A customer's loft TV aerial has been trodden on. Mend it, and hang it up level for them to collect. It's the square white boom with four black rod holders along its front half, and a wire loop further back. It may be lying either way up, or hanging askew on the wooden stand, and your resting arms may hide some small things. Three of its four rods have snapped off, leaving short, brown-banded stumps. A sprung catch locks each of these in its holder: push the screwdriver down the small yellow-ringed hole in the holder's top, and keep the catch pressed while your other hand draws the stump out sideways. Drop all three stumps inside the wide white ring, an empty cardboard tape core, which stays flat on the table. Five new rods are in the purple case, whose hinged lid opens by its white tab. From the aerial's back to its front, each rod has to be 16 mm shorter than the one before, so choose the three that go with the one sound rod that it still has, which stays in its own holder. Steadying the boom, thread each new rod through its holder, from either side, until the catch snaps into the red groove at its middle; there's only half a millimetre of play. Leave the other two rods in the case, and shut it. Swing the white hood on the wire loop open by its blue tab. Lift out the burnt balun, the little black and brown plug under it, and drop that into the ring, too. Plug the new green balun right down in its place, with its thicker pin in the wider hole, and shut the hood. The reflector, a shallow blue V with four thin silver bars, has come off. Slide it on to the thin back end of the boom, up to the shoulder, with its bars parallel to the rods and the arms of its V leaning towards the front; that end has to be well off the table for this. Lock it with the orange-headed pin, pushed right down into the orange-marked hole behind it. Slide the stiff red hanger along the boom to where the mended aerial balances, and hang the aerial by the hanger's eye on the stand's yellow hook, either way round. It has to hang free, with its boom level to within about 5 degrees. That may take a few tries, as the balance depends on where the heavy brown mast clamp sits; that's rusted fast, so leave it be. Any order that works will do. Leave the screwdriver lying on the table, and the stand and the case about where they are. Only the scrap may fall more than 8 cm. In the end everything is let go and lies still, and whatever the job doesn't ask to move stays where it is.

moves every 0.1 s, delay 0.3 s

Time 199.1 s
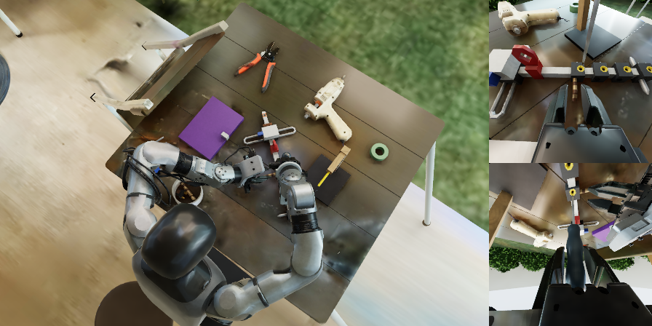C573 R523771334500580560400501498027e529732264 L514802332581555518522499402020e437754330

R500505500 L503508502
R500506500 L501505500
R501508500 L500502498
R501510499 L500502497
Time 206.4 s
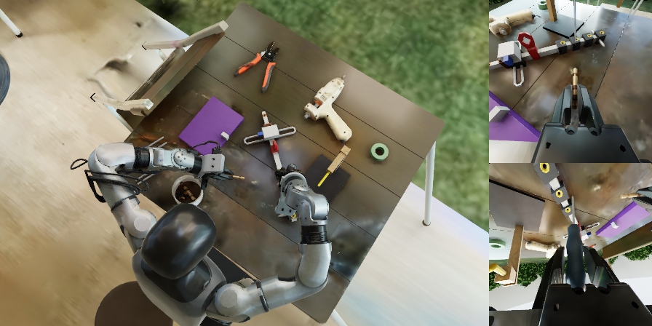C573 R525774326497582557404481522027e532735257 L486795327580558486483500401007e412742324

R495504485498515517490 L465492491501520503494
R495504485498515517490 L469493492500518502494
R496505485499515517490 L471494494500516502494
R497505484499515518490 L472497495500516502494
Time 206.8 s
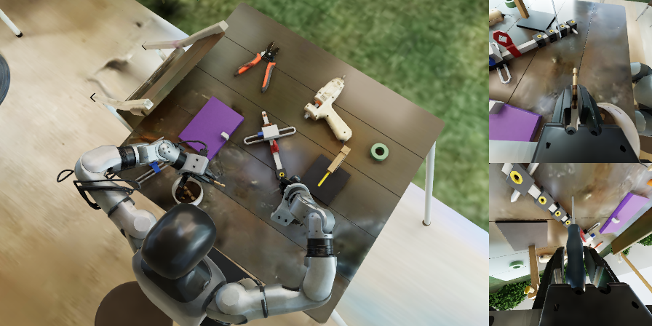C573 R526777319492583555416465541027e535738250 L473793323571561466458499409007e406739320

R497505485498515518490 L471500496500515502494
R497505485498515518490 L471507496500515502494
R497506485498515517490 L471512496500514502494
R498507484498515517490 L482509498501509501494
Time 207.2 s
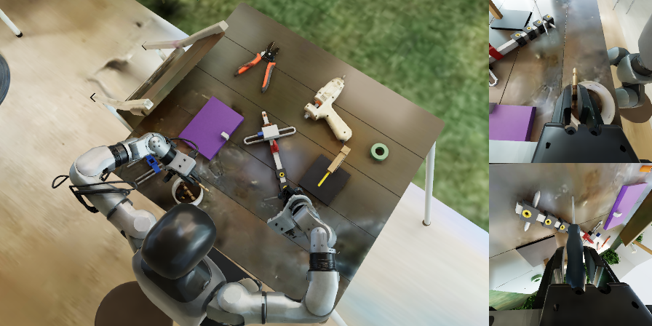C573 R526780312486583554434452557027e535739242 L462791321561563452440497420008e403739317

R497506485499515518490 L491503500501504500494
R497507484498515518490 L497500500
R497507484498515518490
R498508484498515518490
